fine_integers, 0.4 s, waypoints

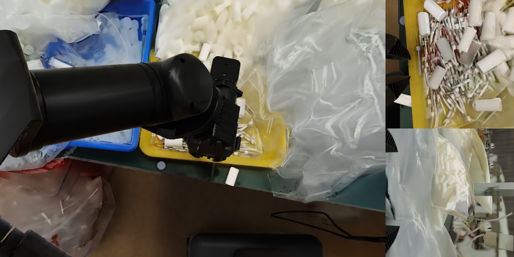R 364 -437 246, 89 37 -27, 38 -92 -1, 94. L 285 207 71, -10 2 -99, -18 -98 0, 24. Camera 175 241 780, 22 0 -97, 2 -100 1
36374,-43722,24551,-22872,-4445,-17270,9438,28500,20700,7148,-31147,2886,1615,2378

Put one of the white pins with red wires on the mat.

36374,-43722,24550,-22872,-4445,-17270,9440,30954,24143,7612,-31219,1440,2461,2592
